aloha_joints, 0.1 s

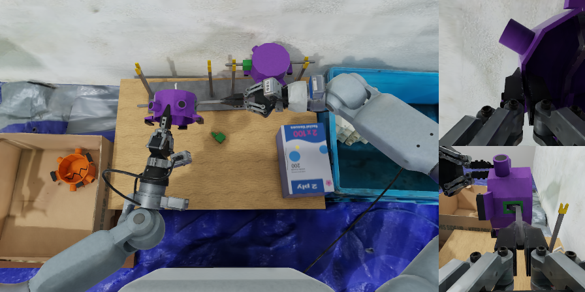R joints 4 38 -60 85 63 19 -49, 477 -2 458, 3 98 -18, 99 -1 12, 7. L joints 72 -38 15 -125 44 42 -30, 448 136 484, 97 -17 15, 12 -17 -98, 4. Camera 143 1 1184, 28 1 -96, 0 -100 -2
[1.254, -0.671, 0.259, -2.184, 0.769, 0.732, -0.526, 0.03, 0.076, 0.662, -1.050, 1.488, 1.096, 0.340, -0.861, 0.07]

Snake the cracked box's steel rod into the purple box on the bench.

[1.254, -0.671, 0.259, -2.184, 0.769, 0.732, -0.526, 0.00, 0.056, 0.634, -1.056, 1.561, 1.074, 0.338, -0.769, 0.00]
